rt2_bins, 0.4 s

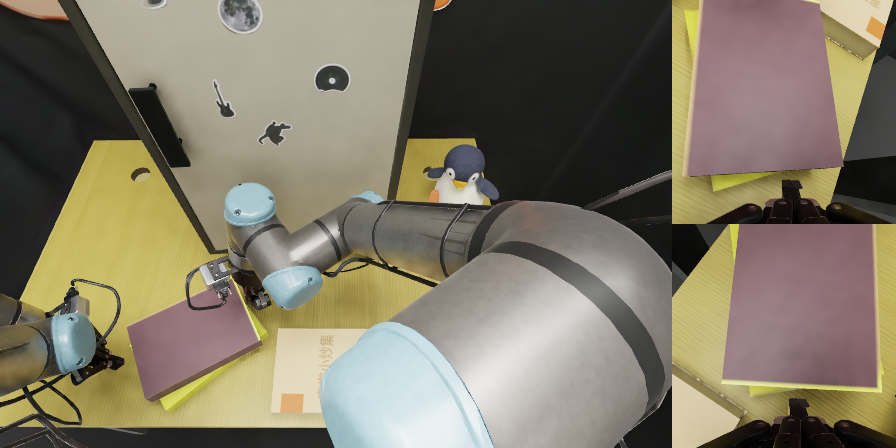R 387 183 119, -10 16 -98, 85 53 1, 0. L 253 432 117, -7 -39 -92, -87 -43 25, 0. Camera 79 -6 902, 53 2 -85, 1 -100 -1

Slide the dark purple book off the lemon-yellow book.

0 128 128 116 128 128 128 255 128 127 115 128 128 128 255
